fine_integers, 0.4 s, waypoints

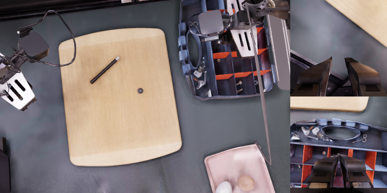R 255 -202 80, -1 30 -95, 100 5 1, 0. L 194 292 123, 0 0 -100, -82 -57 0, 21. Camera 14 24 888, 15 -2 -99, -14 -99 0
25547,-20190,7980,-19991,-21139,-3212,0,19362,29250,12293,-27824,14509,31,2082

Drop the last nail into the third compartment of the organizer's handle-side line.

25529,-20194,5939,-20058,-21085,-3153,1380,19362,29269,12282,-27821,14510,29,2182
